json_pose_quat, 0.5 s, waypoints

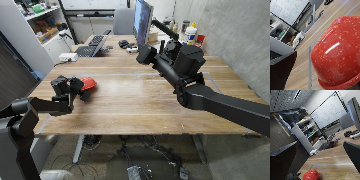R 493 -24 336, 86 49 14, 48 -68 -56, 86. L 574 383 84, 94 17 -28, -10 -68 -73, 86. Camera 76 27 544, 69 0 -72, -1 -100 -1
{"right": {"position": [0.493, -0.024, 0.336], "rotation": [0.401, -0.654, 0.028, -0.641], "gripper": 0.086}, "left": {"position": [0.574, 0.383, 0.084], "rotation": [0.297, -0.755, 0.267, -0.520], "gripper": 0.086}}

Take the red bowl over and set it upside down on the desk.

{"right": {"rotation": [0.400, -0.654, 0.028, -0.641], "gripper": 0.085}, "left": {"position": [0.546, 0.390, 0.030], "rotation": [0.123, -0.859, 0.069, -0.493]}}
